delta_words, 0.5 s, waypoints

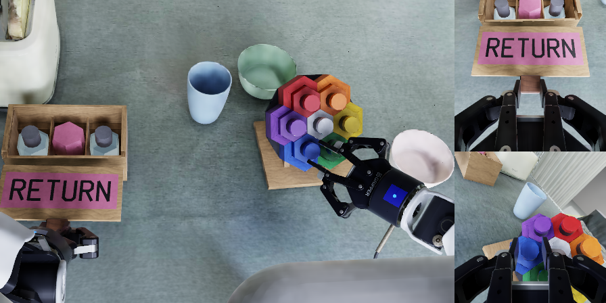R 246 736 484, -68 30 67, 43 -57 70, 33. L -149 752 336, -4 77 64, 100 0 6, 30. Camera 845, 11 83 54, 99 -13 0

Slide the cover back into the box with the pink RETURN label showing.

R right 0 tipaway 0 close 1 L up 1 away 10 tipaway 0 close 30
